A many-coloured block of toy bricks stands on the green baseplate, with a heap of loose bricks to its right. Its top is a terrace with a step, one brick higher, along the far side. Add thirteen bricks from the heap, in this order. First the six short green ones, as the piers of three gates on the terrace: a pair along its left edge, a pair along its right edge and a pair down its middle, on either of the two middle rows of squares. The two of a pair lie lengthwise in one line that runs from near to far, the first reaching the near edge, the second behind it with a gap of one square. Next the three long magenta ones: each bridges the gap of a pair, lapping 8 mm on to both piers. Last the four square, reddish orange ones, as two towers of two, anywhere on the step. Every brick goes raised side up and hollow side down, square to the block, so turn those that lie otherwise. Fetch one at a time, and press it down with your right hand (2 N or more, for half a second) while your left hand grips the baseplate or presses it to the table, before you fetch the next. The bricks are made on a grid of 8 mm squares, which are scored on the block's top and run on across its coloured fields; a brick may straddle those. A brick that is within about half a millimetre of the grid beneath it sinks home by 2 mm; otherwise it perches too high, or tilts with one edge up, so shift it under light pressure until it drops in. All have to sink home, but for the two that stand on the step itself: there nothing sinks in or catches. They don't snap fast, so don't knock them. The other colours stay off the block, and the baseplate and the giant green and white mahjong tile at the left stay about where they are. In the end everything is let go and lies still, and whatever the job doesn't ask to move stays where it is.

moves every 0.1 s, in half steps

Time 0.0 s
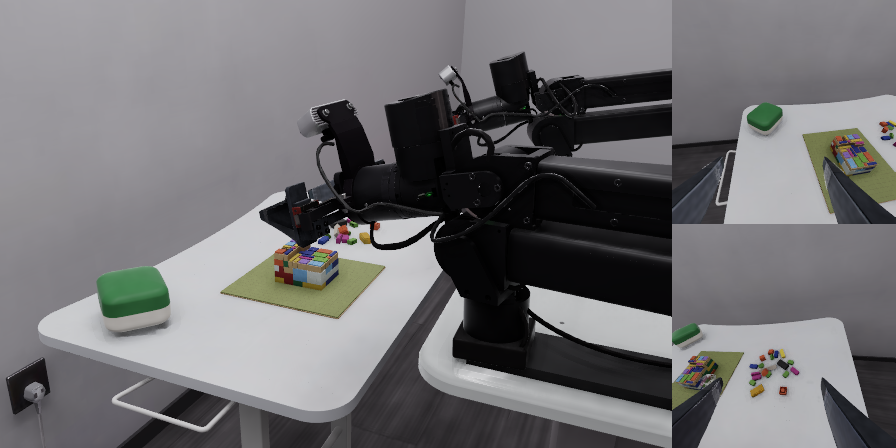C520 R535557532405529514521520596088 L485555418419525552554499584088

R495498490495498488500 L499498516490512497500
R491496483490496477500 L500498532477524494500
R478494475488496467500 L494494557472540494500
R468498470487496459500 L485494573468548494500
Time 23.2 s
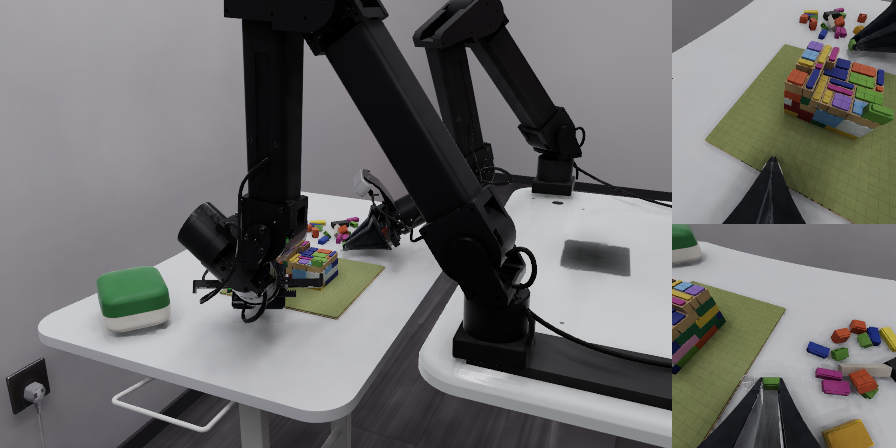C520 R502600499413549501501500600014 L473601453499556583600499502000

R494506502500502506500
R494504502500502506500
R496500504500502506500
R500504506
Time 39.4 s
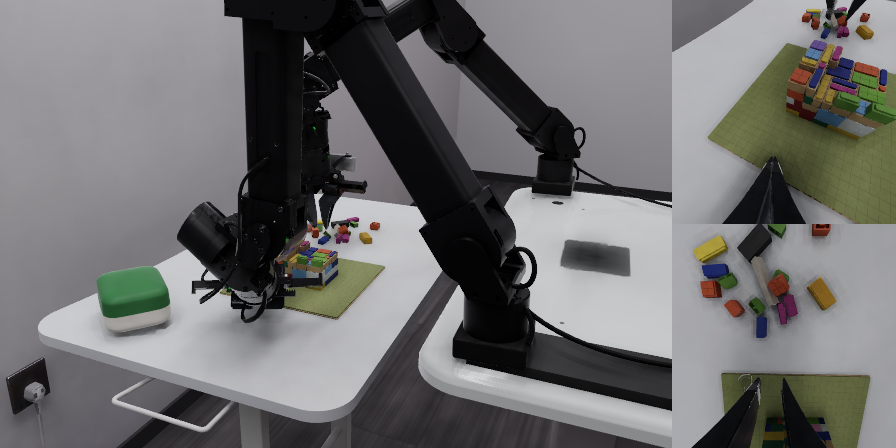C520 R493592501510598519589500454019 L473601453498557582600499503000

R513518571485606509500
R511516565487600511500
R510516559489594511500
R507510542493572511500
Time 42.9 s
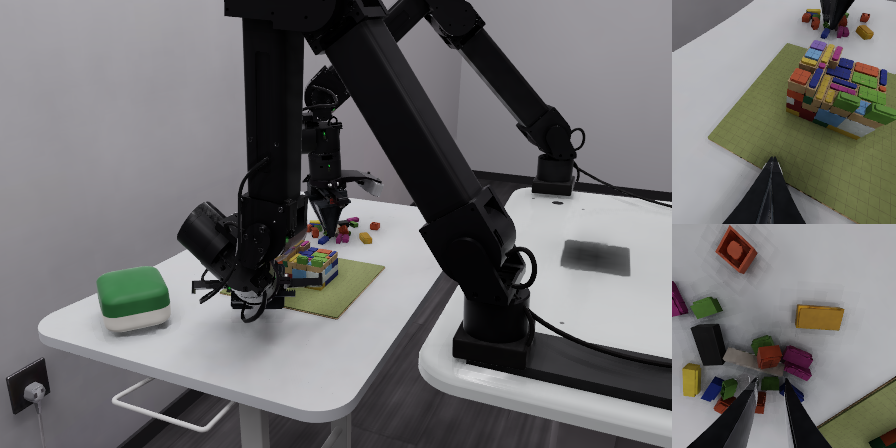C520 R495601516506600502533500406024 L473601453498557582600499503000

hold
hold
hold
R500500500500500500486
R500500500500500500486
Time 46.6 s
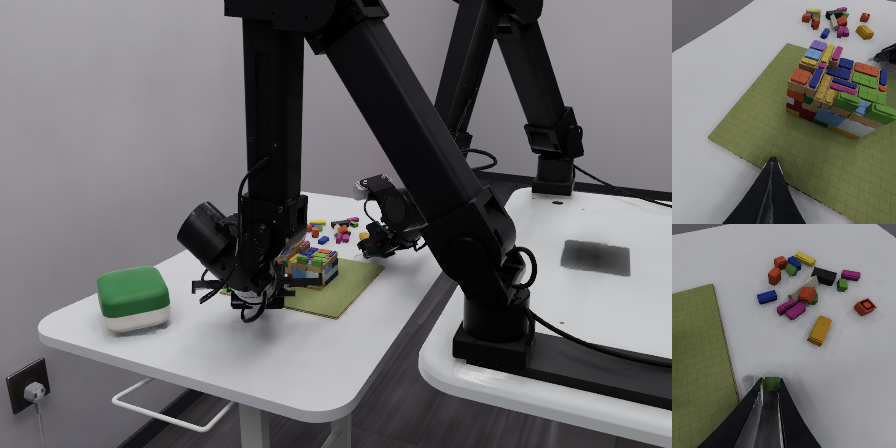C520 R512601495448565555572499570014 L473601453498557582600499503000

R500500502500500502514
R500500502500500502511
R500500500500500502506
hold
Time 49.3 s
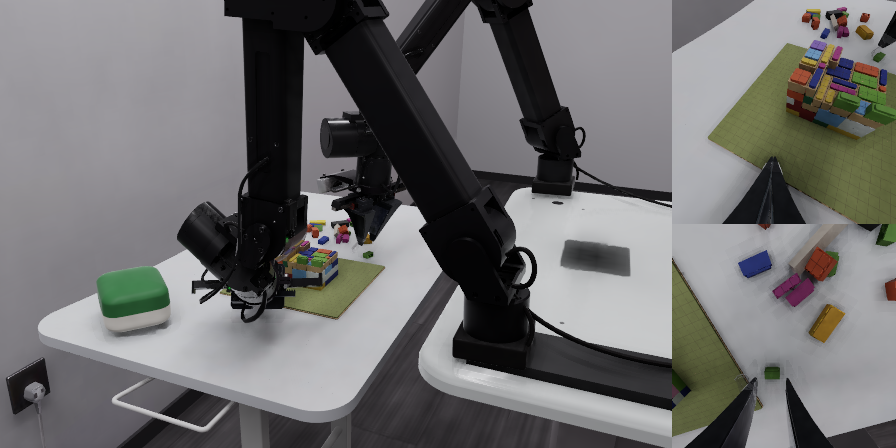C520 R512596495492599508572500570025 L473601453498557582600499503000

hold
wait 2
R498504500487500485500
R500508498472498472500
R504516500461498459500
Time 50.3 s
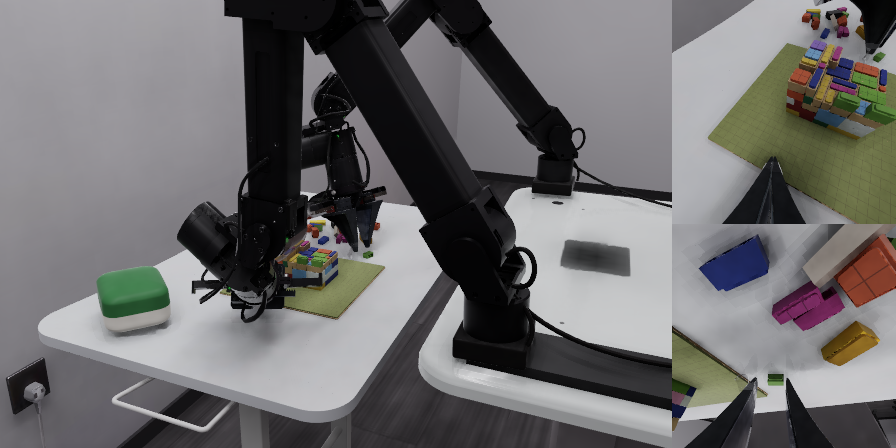C520 R510600496524593473572501569025 L473601453498557582600499503000

R513510491491498489500
R509508491
R508508493
R508506493
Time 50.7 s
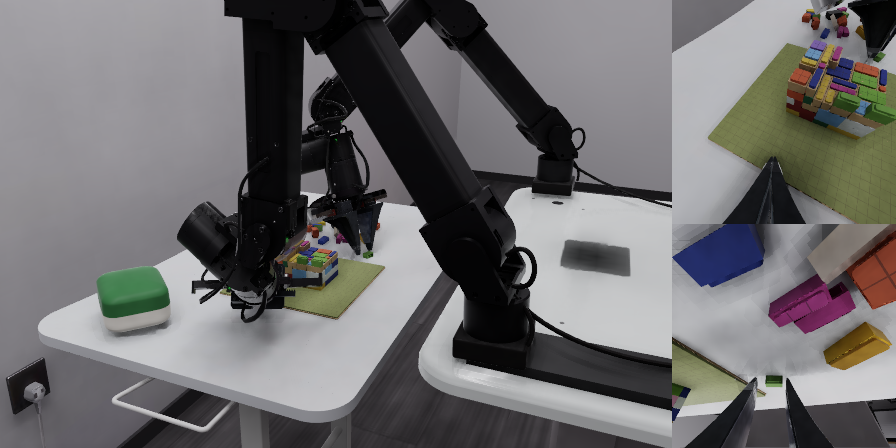C520 R511601495527592472571501570025 L473601453498557582600499503000

R508508495
R508506495
R506506496
R506504496
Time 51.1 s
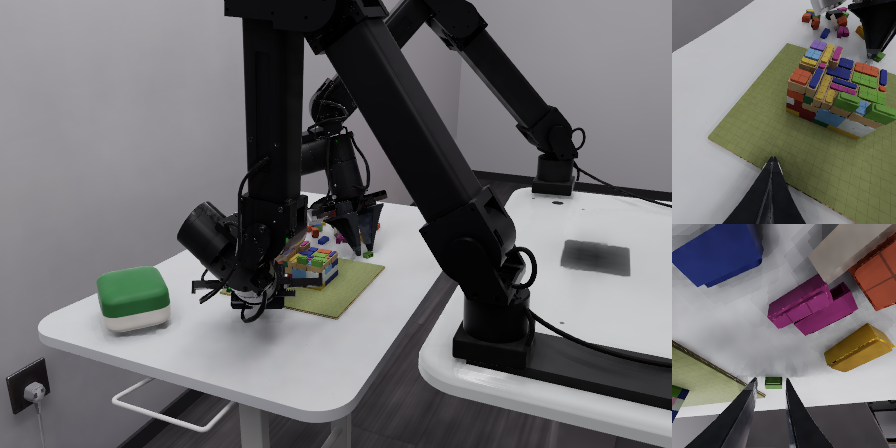C520 R511601495527592472571501570025 L473601453498557582600499503000

R506504496
R504502498
hold
hold
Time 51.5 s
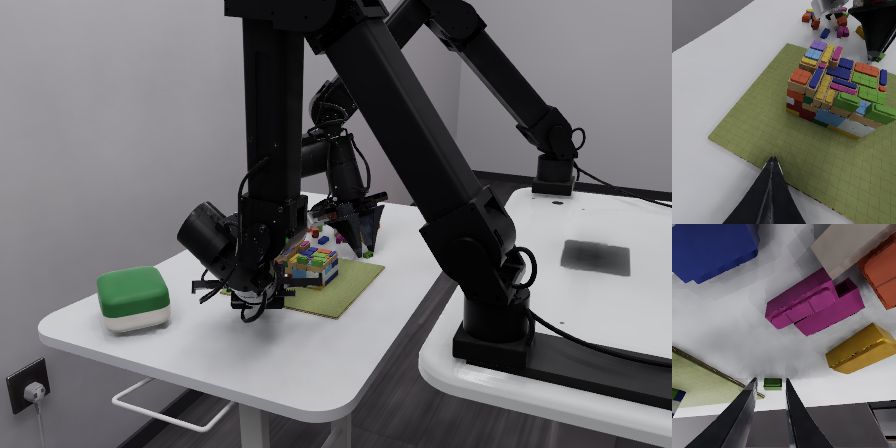C520 R512602495528592471571500570025 L473601453498557582600499503000

hold
hold
hold
R500500500500500500484
R500500500500500500484
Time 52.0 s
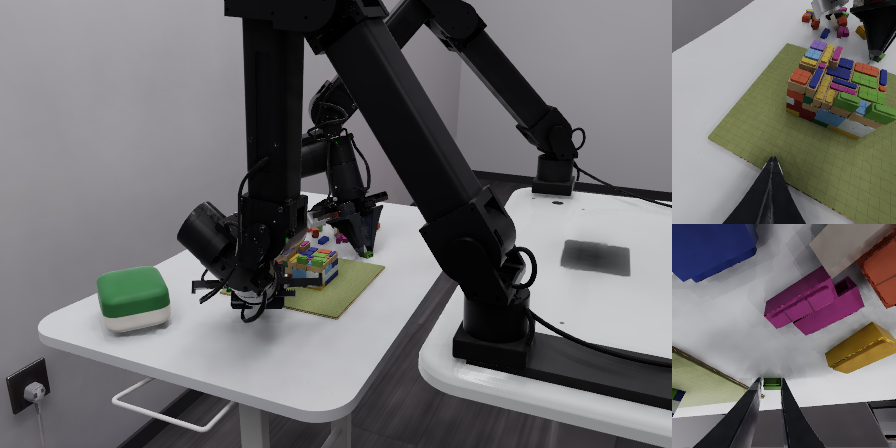C520 R512602495528592471571500570016 L473601453498557582600499503000

R500500500500500500492
hold
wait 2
R500496500500500500505
R502490500
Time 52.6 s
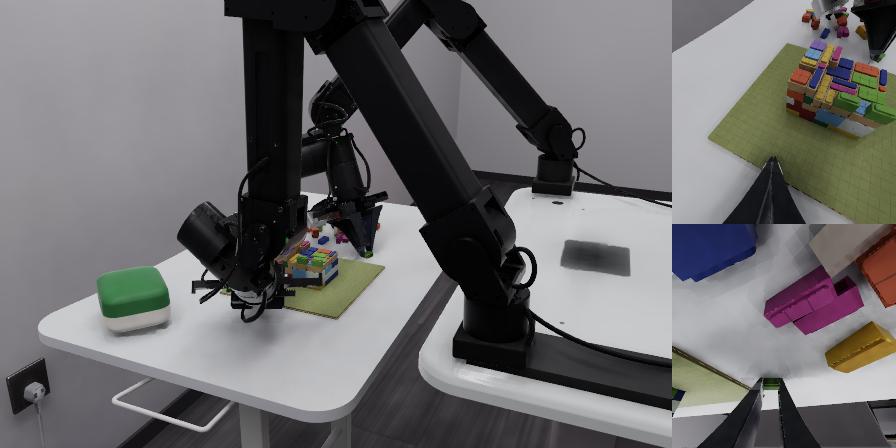C520 R512602495528592471571500570014 L473601453498557582600499503000

R500486500502498502500
R498480500504496506500
R494478502515490517500
R492480505526482528500
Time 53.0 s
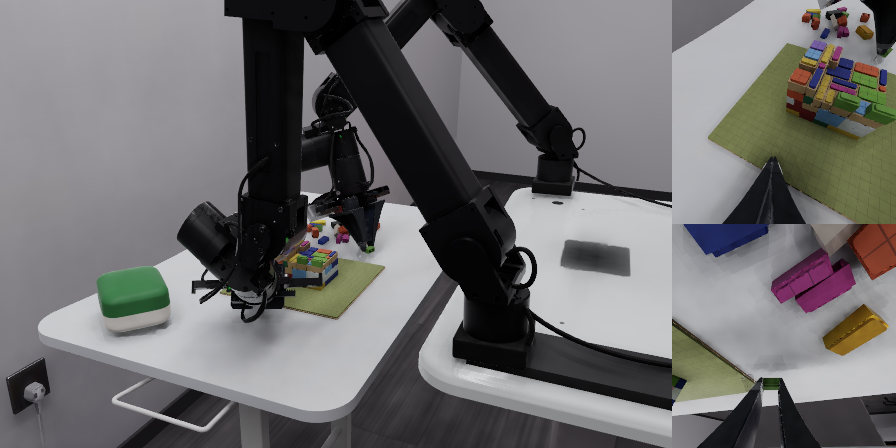C520 R513599494525594477568500573014 L473601453498557582600499503000

R486484507537474543500
R480488507542468555500
R475488510543464565500
R469488512541464569500
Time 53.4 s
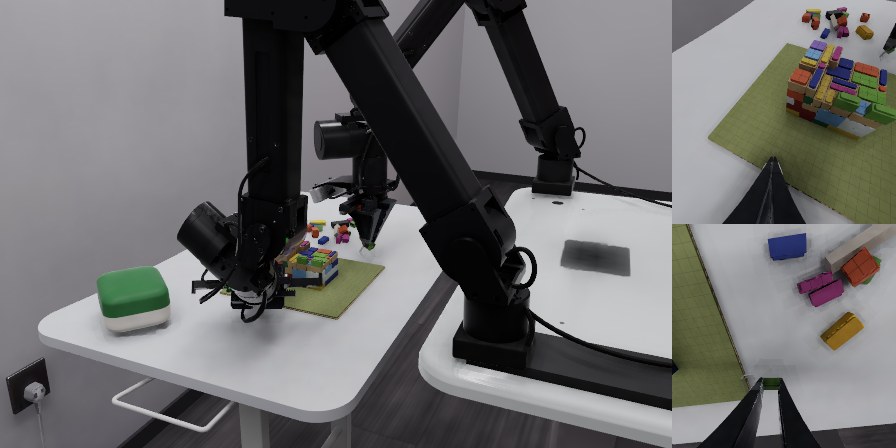C520 R513597495495600503551499586014 L473601453498557582600499503000

R467484512535464572500
R463480511531464576500
R462478507528462578500
R460476505524462581500
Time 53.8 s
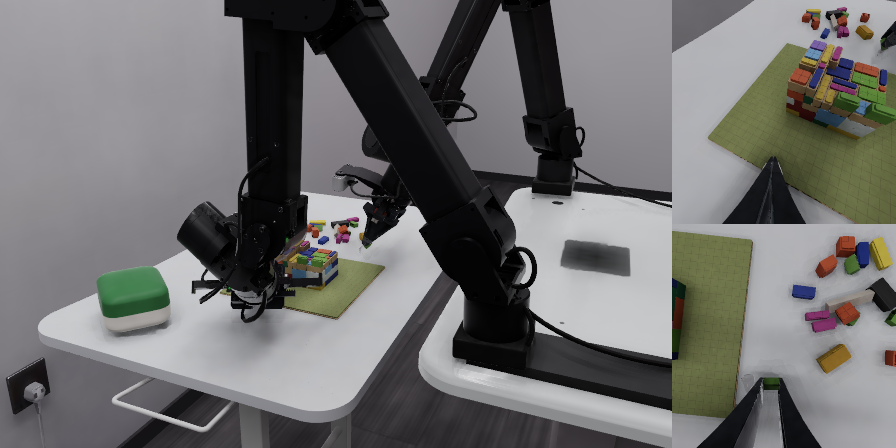C520 R511597497453587514527499596014 L473601453498557582600499503000

R460472505518464583500
R460466503514466583500
R462466501507472572500
R466466498504478560500
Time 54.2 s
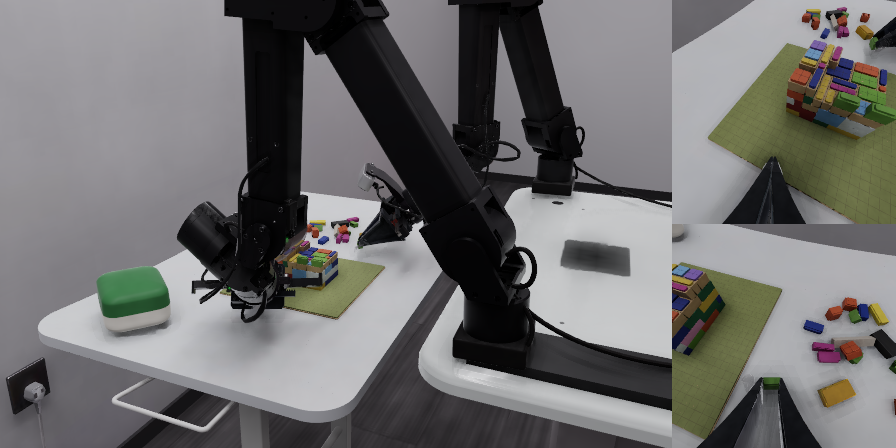C520 R508597498420560505506499600014 L473601453498557582600499503000

R472474498501486542500
R482484497500492526500
R488494499499498516500
R492502501499500510500
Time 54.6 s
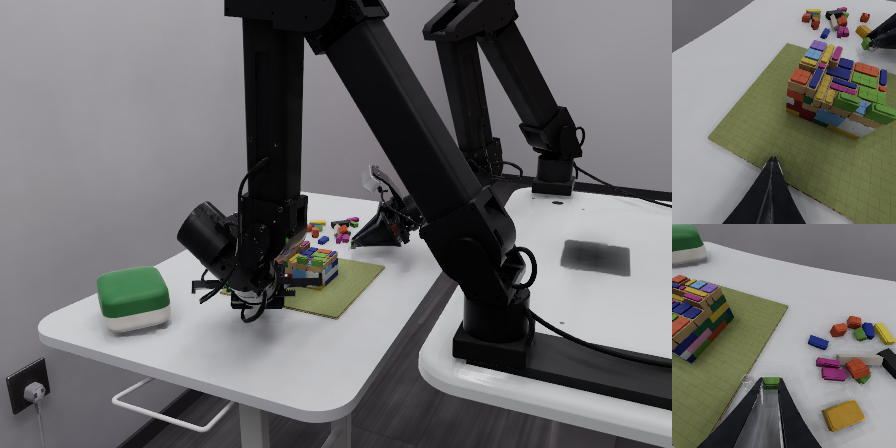C520 R506598497413549501501499600014 L473601453498557582600499503000

R494504502499502508500
R494506502498502506500
R494506504498502506500
R494504504498502506500
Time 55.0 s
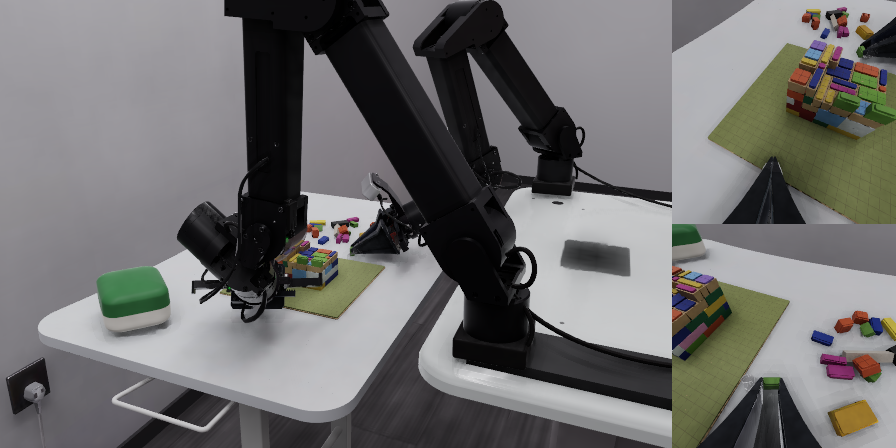C520 R505601497412548501501500600014 L473601453498557582600499503000

R496502502
R500504504
R502504504
R504504504
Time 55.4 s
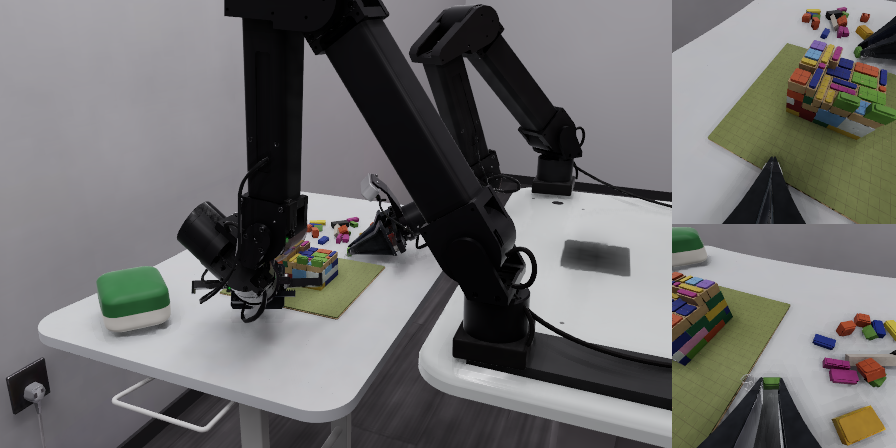C520 R504601496411546501501501600014 L473601453498557582600499503000

R504504506
R504504506
R504504506
R504504506
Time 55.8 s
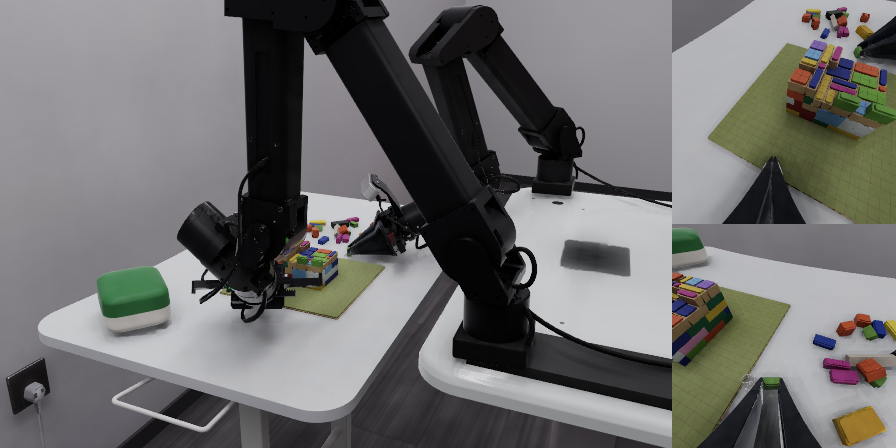C520 R504601496411546501501501600014 L473601453498557582600499503000

R504502504
R504504504
R502504504
R502502502
hold
R502502502
R502502502
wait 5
R500502502500500500514
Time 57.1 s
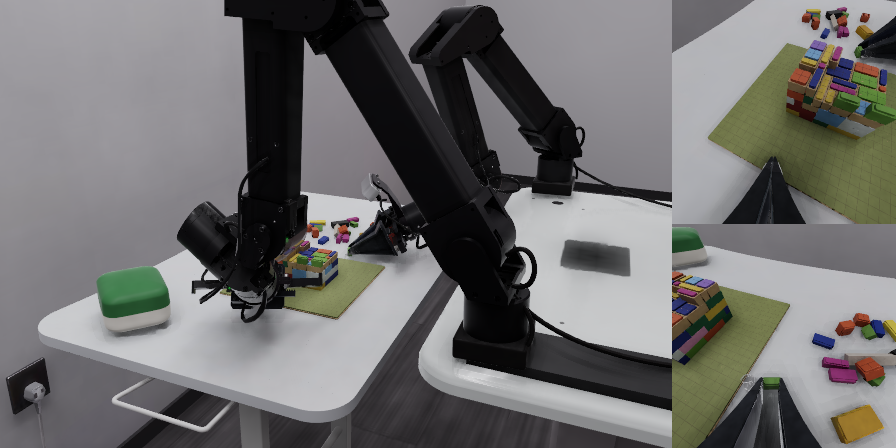C520 R505601497411547501501500600017 L473601453498557582600499503000

R500502502500500500509
R496496500
R494494494
R496494494
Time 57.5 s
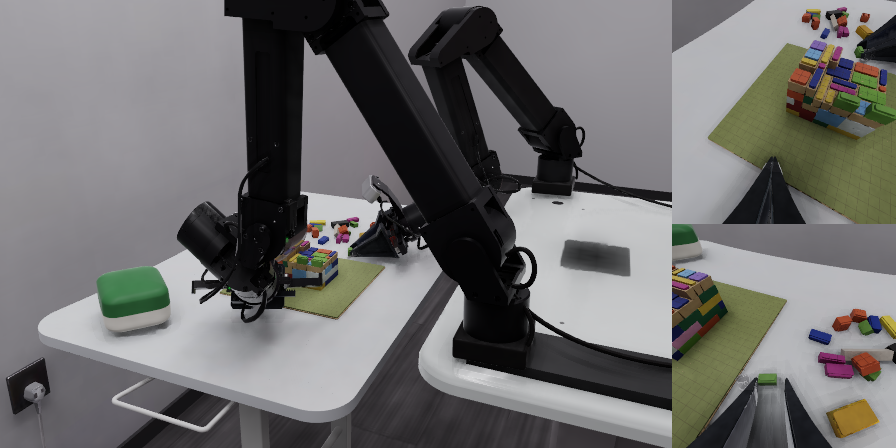C520 R505602498412547502502499600024 L473601453498557582600499503000

R496494494
R498488496
R498482496
R500472498
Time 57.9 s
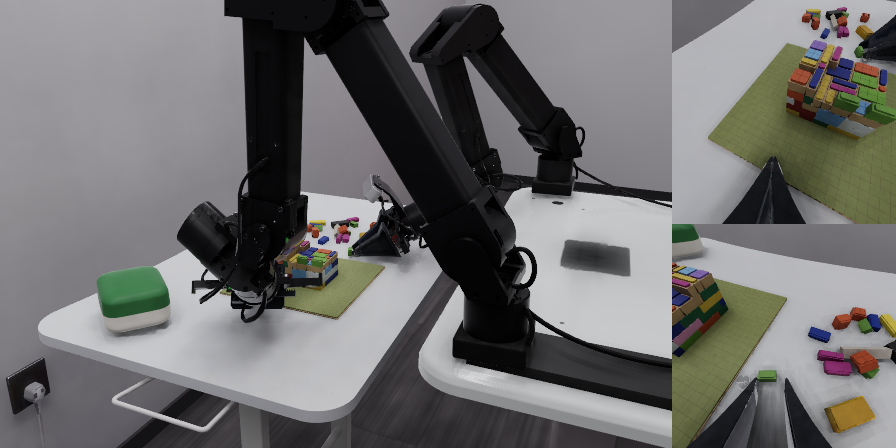C520 R506601498412548501501499600024 L473601453498557582600499503000

R498464498
R496462498500490500500
R496466498500478494500
R496474500503456486500
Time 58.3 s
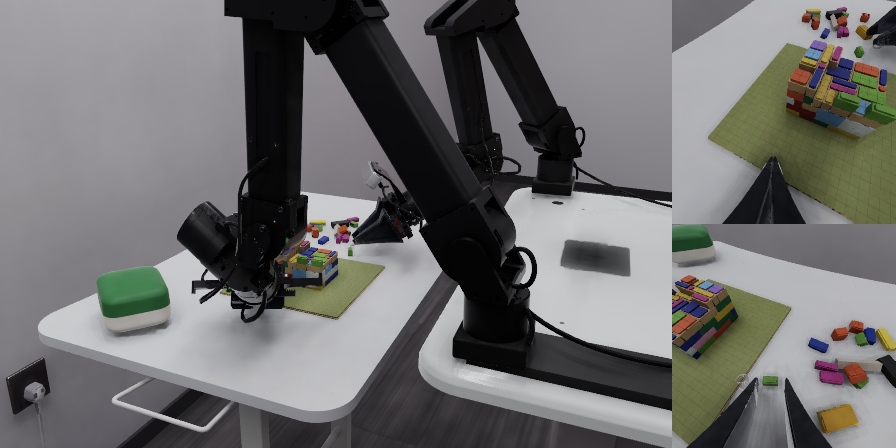C520 R506596498415552493491500600024 L473601453498557582600499503000

R496482498504438478500
R498488494512420473500
R501494492516410469500
R507498491522406468500
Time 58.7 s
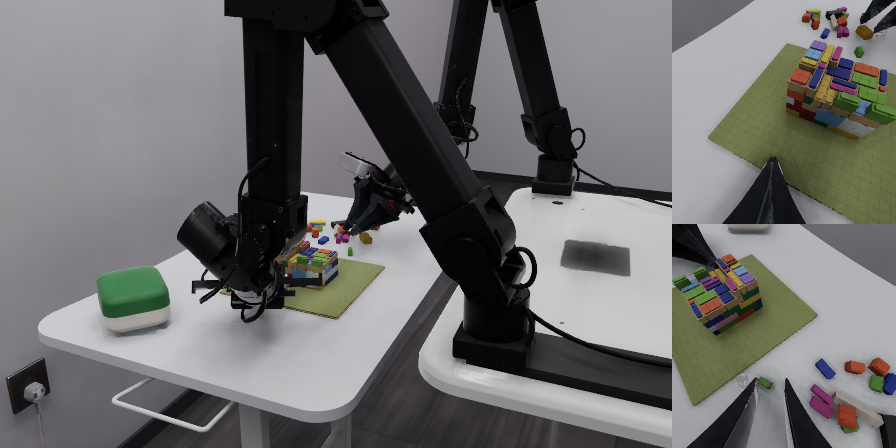C520 R503593499437567461447499585024 L473601453498557582600499503000

R514500493526404470500
R518498493530404476500
R520498495533404478500
R520502497533410484500
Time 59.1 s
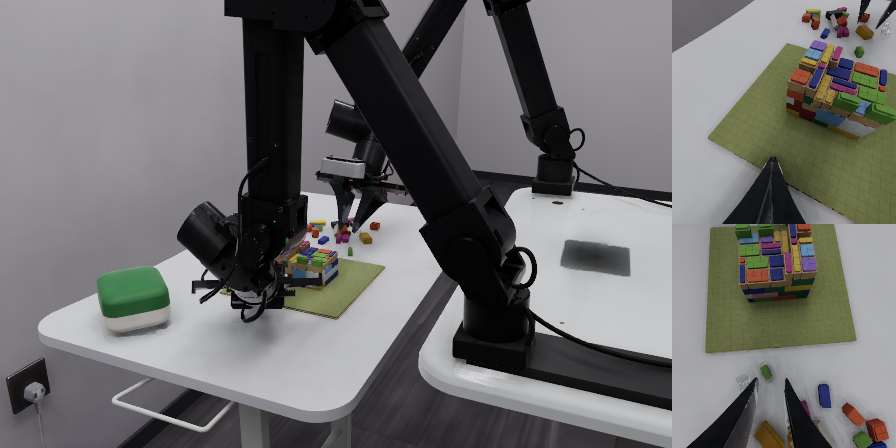C520 R503593499476583449409498541024 L473601453498557582600499503000

R518502499531416488500
R514510499526436494500
R510514501520454497500
R506514502510474499500
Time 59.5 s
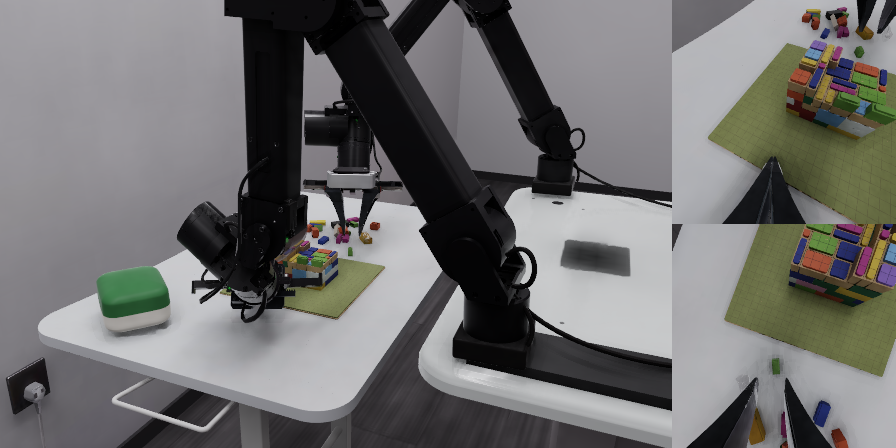C520 R505595499498590457400500505024 L473601453498557582600499503000

R500512502504488502500
R498504500
R494500500
R494496500
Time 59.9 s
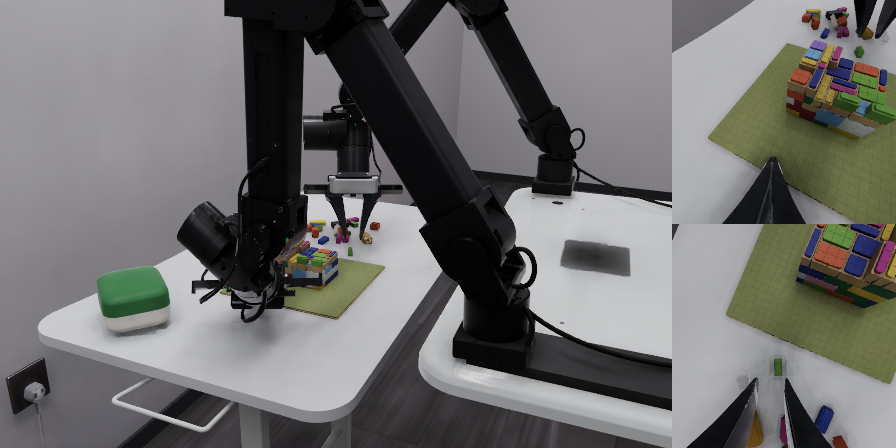C520 R505597499499590457400500501024 L473601453498557582600499503000

R496496500
R494496500
R494496498
R496496498
R496496500
R498496500
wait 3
R496508494500496500493
R493520488500494500493
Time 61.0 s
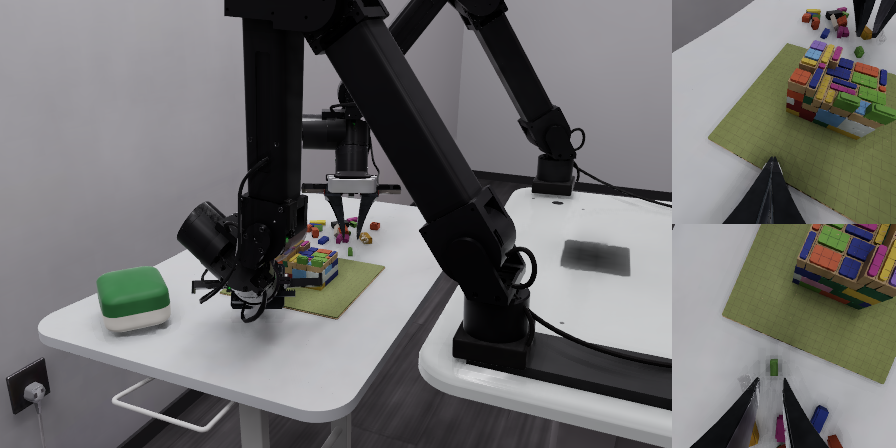C520 R504597498499591458400499500019 L473601453498557582600499503000

R497522488
R501520492
R500514496
R502514496
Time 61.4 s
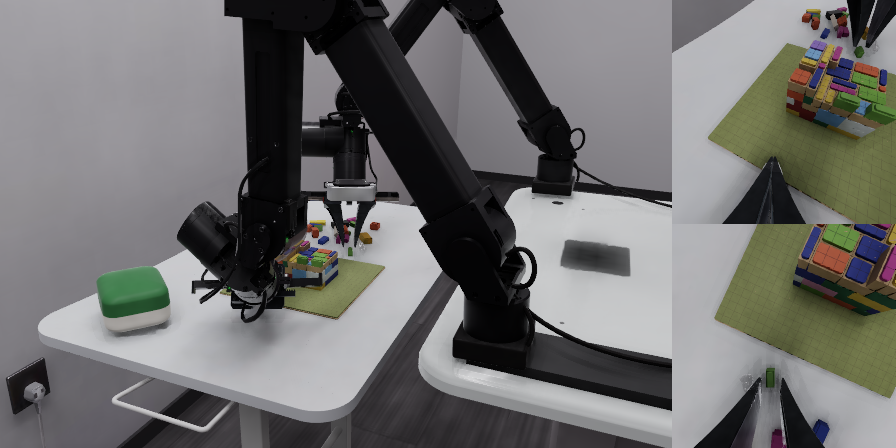C520 R504599497499591458400498498017 L473601453498557582600499503000

R504512496
R504510498
R504510500
R504508500
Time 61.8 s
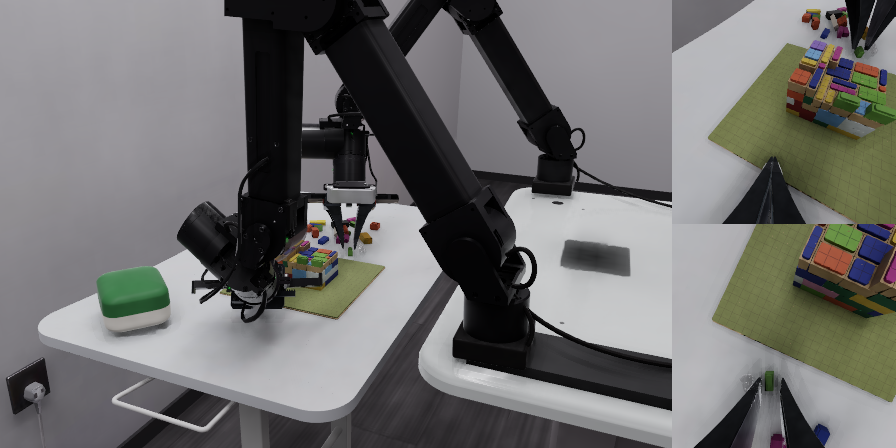C520 R504600496499591457400498498017 L473601453498557582600499503000

R504506500
R504506500
R504506500
R504506500
R502504500
hold
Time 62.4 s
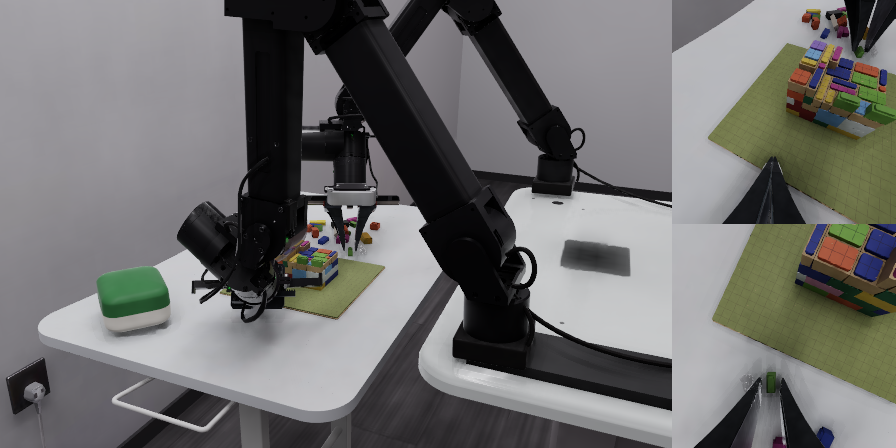C520 R504601496500591458400499498017 L473601453498557582600499503000

hold
hold
hold
R500500500500500500488
R500500500500500500488
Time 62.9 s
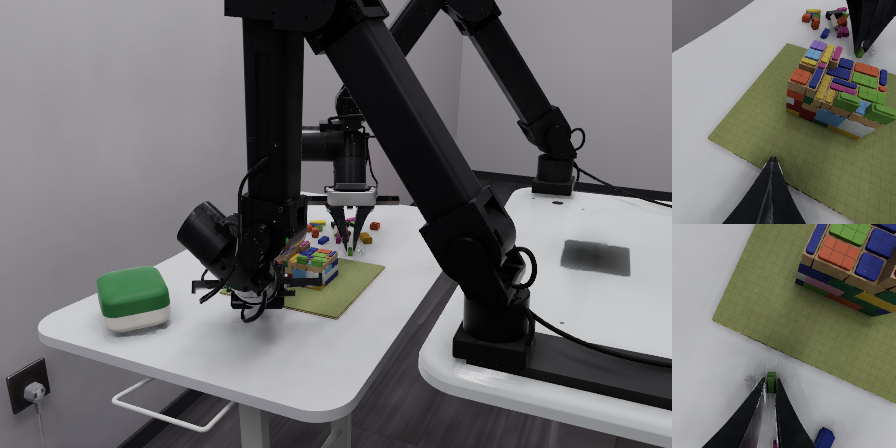C520 R504601496500591458400499498008 L473601453498557582600499503000

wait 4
R500494500
R500490500
R498484498500504500500
R498478496500510500500
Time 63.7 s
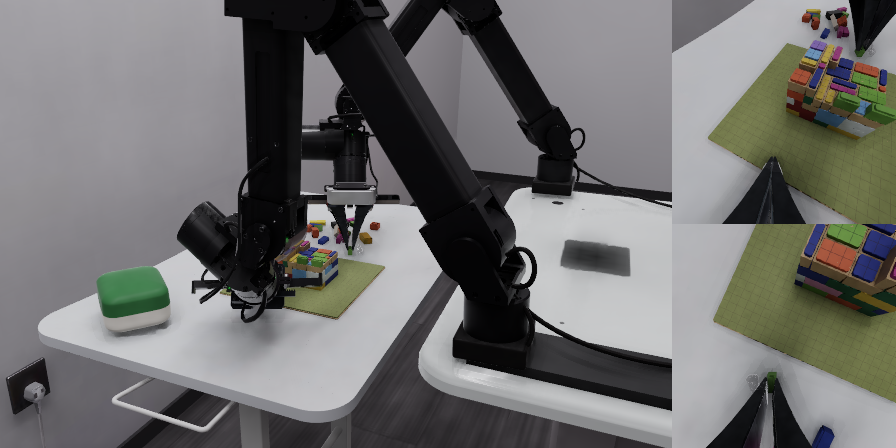C520 R504600496500591458400500500006 L473600453498557582600499503000

R495472486500530502500
R493472480500550500500
R486470469498576500500
R479466463496596502500
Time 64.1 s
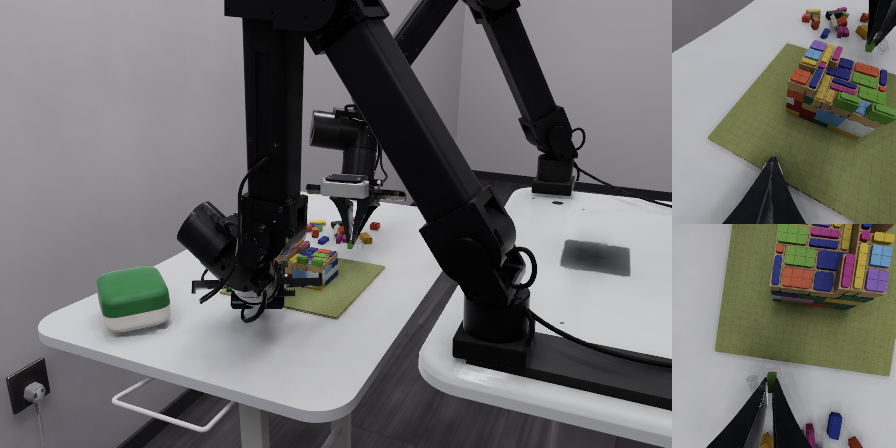C520 R504595492486591461406500534006 L473600453498557582600499503000

R475464460496608502500
R471462460496612502500
R473466462494614502500
R477468464494614502500
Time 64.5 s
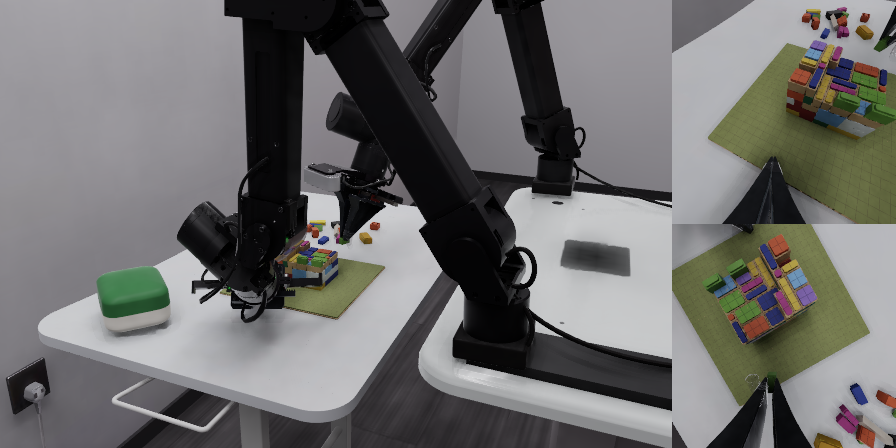C520 R502590483465591479447500585006 L473600453498557582600499503000

R478474465494614502500
R478476465496614502500
R482486473498606502500
R489492481498598500500
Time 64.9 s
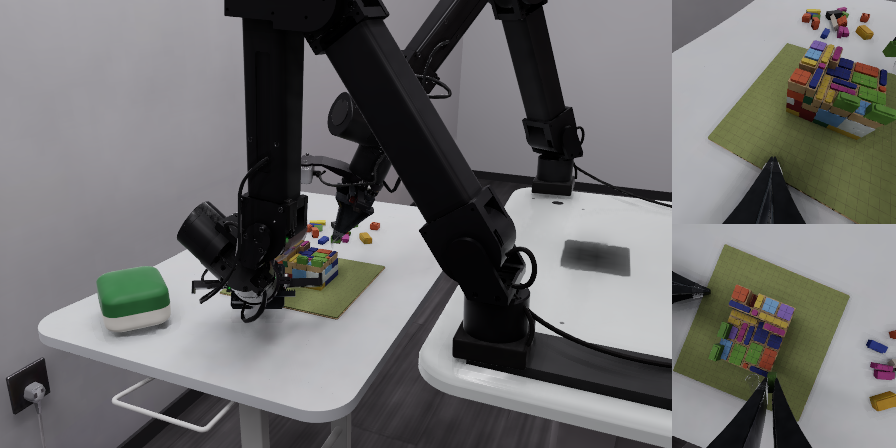C520 R498587475459591504510500600006 L473600453498557582600499503000

R491498493500574500500
R496502498500552502500
R498506504502528502500
R496506506502512504500
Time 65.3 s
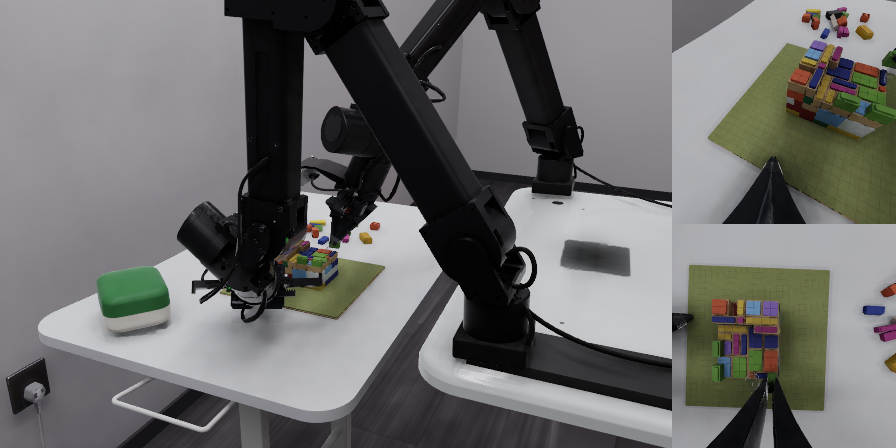C520 R498588473462591515537500593006 L473600453498557582600499503000

R494504506502504504500
R492502505
R492500505
R492498507
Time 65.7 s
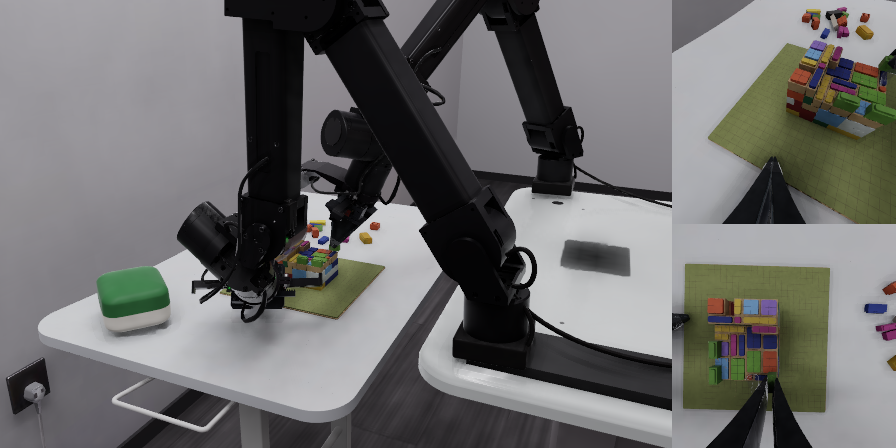C520 R498589473462591515538500593006 L473600453498557582600499503000

R492496507
R494496506
R496496504
R498498502
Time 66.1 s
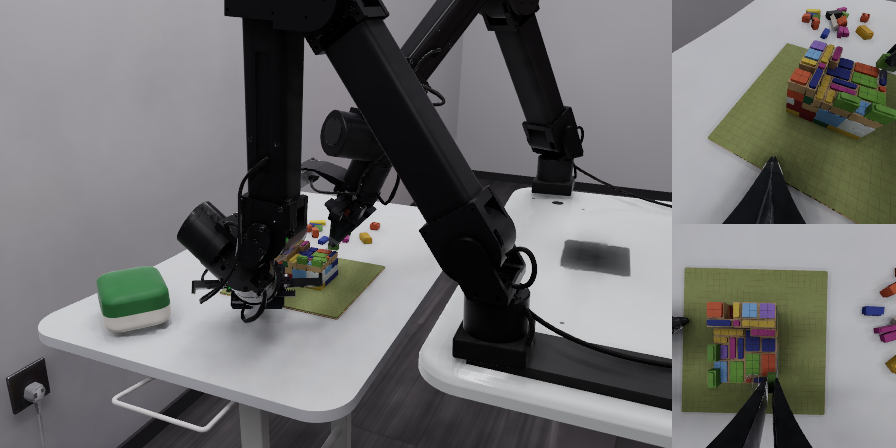C520 R498589474461591516538500592006 L473600453498557582600499503000

R498498502
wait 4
R500500500 L502506500500502502500
R500502498 L502512502
R500504498 L504518500498500498500
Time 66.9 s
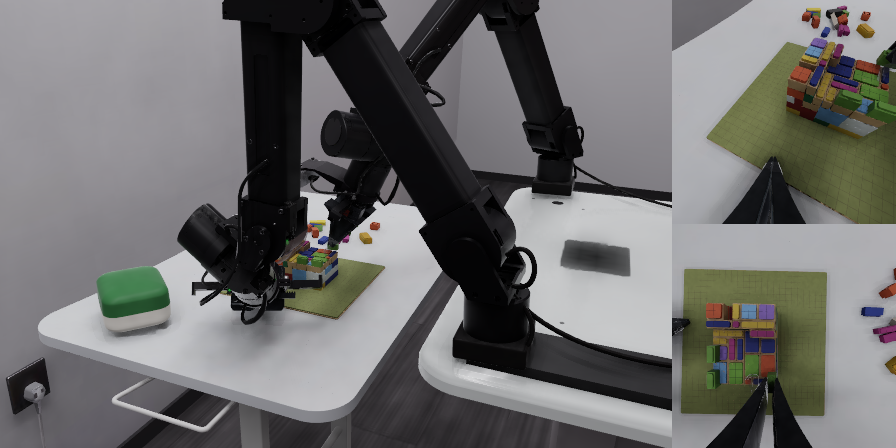C520 R497589474461591516538500592006 L473601453498557582600499503000

R500508498 L506520496496498496500
R502510500 L507522491492498495500
R502510500 L509528485489496493500
R504514500502500496500 L509528485489496493500
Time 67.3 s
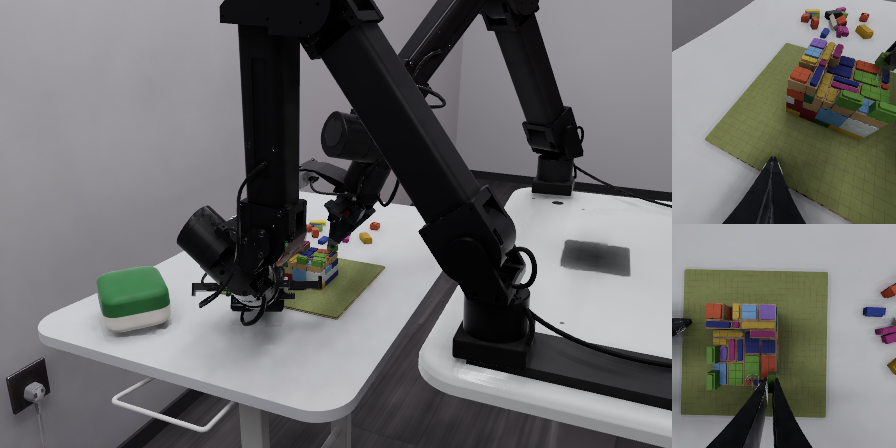C520 R497590474461590516538500592006 L473601453499556583600499502000

R508518501502500494500 L509526485490496495500
R514520503501500492500 L509526487490496495500
R520524505501498488500 L509526487487496493500
R520522503501498488500 L509524487487496493500
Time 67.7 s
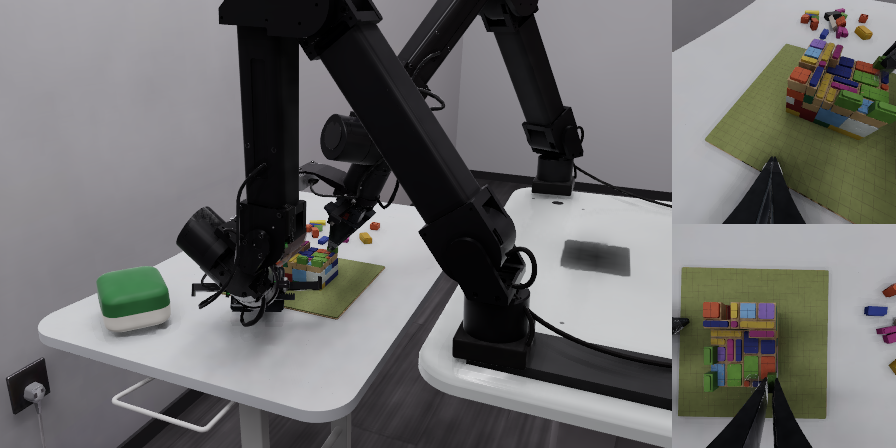C520 R497590474461591516538500592006 L473601453499555583600499502000

R518522503501498490500 L511526487487496493500
R518522503501498490500 L509524487490496495500
R518522503501498490500 L509524487490496495500
R518522503501498490500 L505514492492496497500
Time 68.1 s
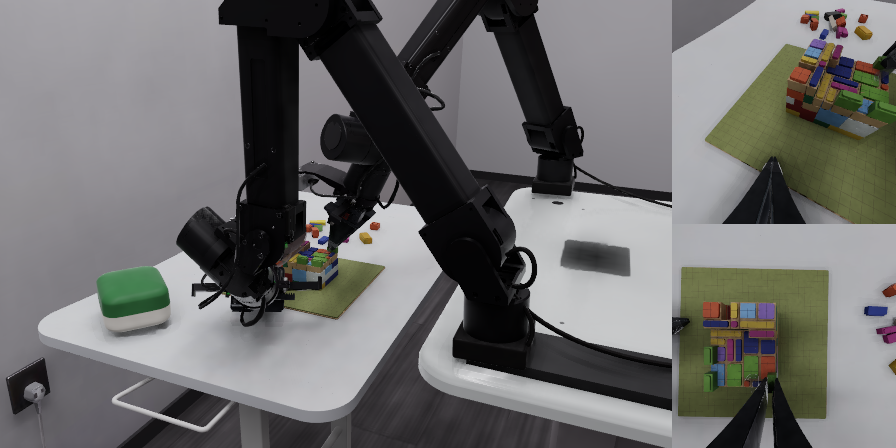C520 R497590474461591516538500592006 L473601453499555583600499502000

R518522503501498490500 L502504498496498500500
R510512501500500494500 L502498498498500500500
R502502498500500498500 L502492500
R500500498 L502492500
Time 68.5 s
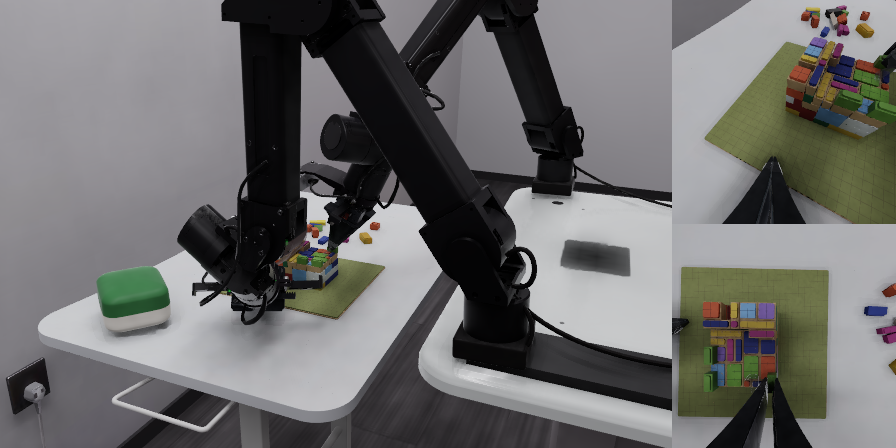C520 R497590474461591516538500592006 L473601453498557582600499503000

R498498498500500500500 L500490500
L498490500
L498490502
L498490504
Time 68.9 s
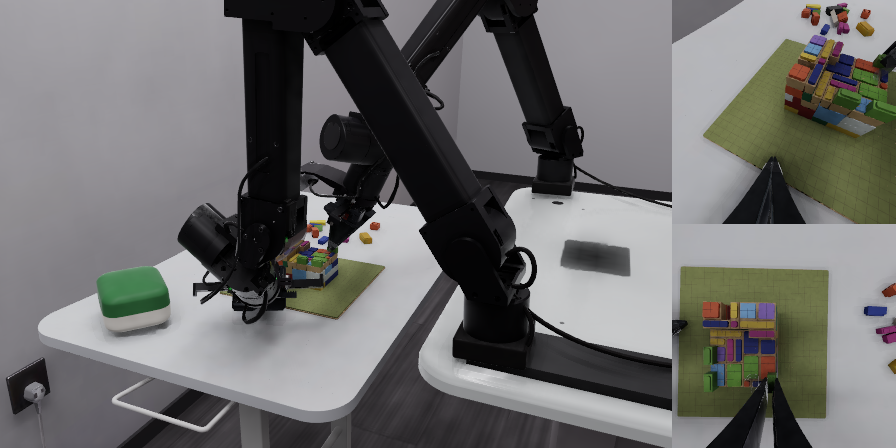C520 R497590474461591517538499592006 L473601452499558581600498503000

L496490504504502504500
L496490504504502504500
L496490504504502504500
L496492504
L496492504
L498492504
L498492504
L500494504
L500496502
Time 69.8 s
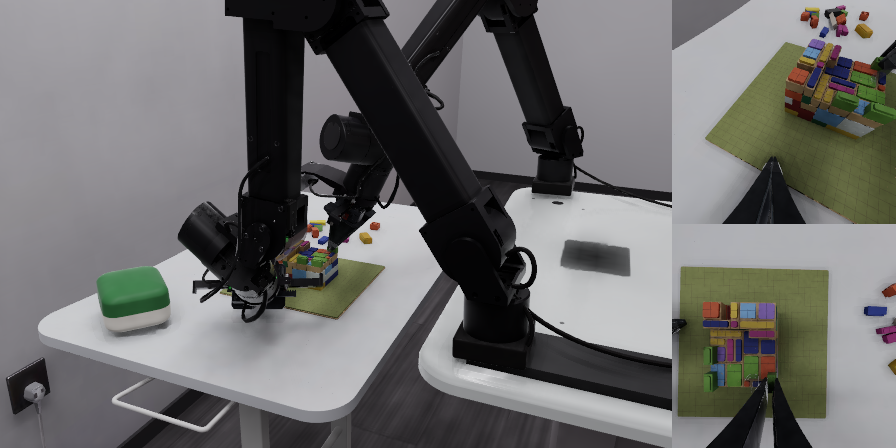C520 R497590474461591517538499592006 L473601453499557582600499503000

hold
hold
hold
hold
R500500500500500500513
